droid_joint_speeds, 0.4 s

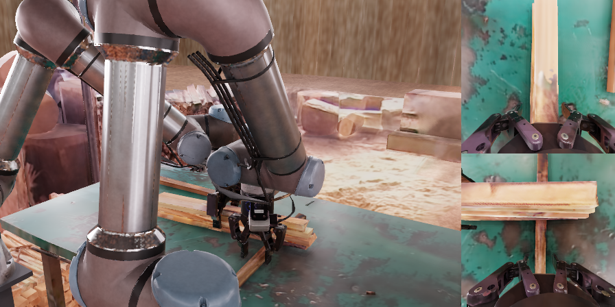R joints 91 -80 133 -143 -90 179, 406 -166 23, 0 0 -100, 6 -100 0, 57. L joints 46 -62 105 -133 -91 44, 517 -6 26, 0 -3 -100, 100 6 0, 88. Camera -405 -634 570, 79 53 -30, 55 -83 0

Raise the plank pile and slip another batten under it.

[0.00, -0.13, -0.06, 0.20, 0.00, 0.00, 0.00, 0.00, -0.09, -0.04, 0.13, 0.00, 0.00, 0.00]
